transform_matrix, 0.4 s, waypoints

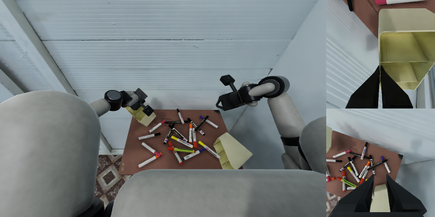R 492 -216 228, 54 20 -82, 34 -94 0, 30. L 584 186 157, 59 -12 -80, -54 68 -50, 2. Base. Camera 63 58 641, 70 0 -72, 0 -100 0
right matrix: 0.772 0.342 0.535 0.492 0.281 -0.940 0.195 -0.216 0.570 -0.001 -0.822 0.228; gripper: 0.030
left matrix: -0.603 -0.537 0.590 0.584 -0.722 0.683 -0.116 0.186 -0.340 -0.495 -0.799 0.157; gripper: 0.002
base: 0.000 0.000 0.000

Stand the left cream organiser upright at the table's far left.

right matrix: 0.772 0.342 0.535 0.492 0.280 -0.940 0.196 -0.216 0.570 -0.001 -0.822 0.228
left matrix: -0.738 -0.381 0.557 0.589 -0.497 0.865 -0.066 0.181 -0.457 -0.326 -0.828 0.142; gripper: 0.000
